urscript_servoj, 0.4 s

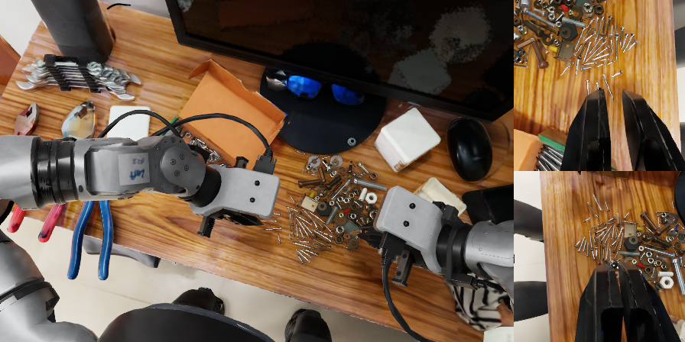R joints -66 -93 63 -25 62 21 48, 227 -113 116, 6 67 -74, 99 -13 -5, 4. L joints -90 72 -85 -30 -67 36 -25, 218 25 75, 0 -63 -77, -100 -2 2, 12. Camera 110 -4 669, 27 8 -96, 28 -96 0
servoj([-1.1559, -1.6249, 1.1062, -0.4300, 1.0833, 0.3594, 0.8345]) # right
rq_move(241) # right
servoj([-1.5704, 1.2572, -1.4888, -0.5270, -1.1687, 0.6203, -0.4392]) # left
rq_move(217) # left

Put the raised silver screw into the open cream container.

servoj([-1.4225, -1.4018, 1.1677, -0.0440, 0.6551, 0.6004, 1.2245]) # right
rq_move(255) # right
servoj([-1.6487, 1.0374, -1.4847, -0.4656, -1.4996, 1.0351, -0.0449]) # left
rq_move(216) # left
